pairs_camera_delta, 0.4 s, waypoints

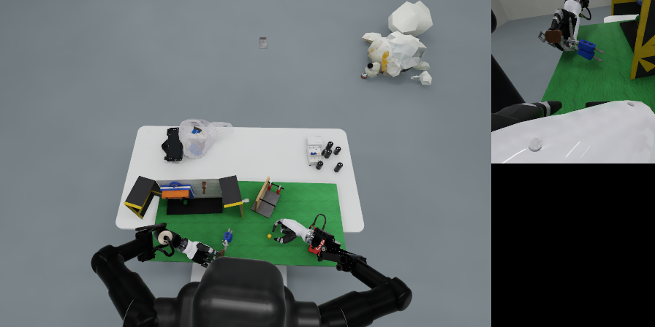R 123 308 1152, -93 31 18, -14 -78 61, 27, tips -56 113 185, -63 166 203, -63 120 151, -83 124 141, -103 129 132. L -103 382 1117, 97 -4 -25, 23 47 85, 29, tips 36 113 188, 38 179 198, 43 126 147, 64 131 139, 85 135 132. Camera 1286, 1 -47 -88

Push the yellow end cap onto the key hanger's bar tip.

R: position x=-3 y=+11 z=+30 rotation rx=+14.5 ry=+9.2 rz=-25.6 grip=+5 thumb thumb_x=+0 thumb_y=+0 thumb_z=+0 index index_x=+0 index_y=-1 index_z=+0 | L: position x=+0 y=+1 z=+0 rotation rx=+0.0 ry=+0.0 rz=-0.1 grip=-29 thumb thumb_x=+0 thumb_y=-1 thumb_z=+0 index index_x=+0 index_y=-1 index_z=+0 middle middle_x=+0 middle_y=+0 middle_z=+0
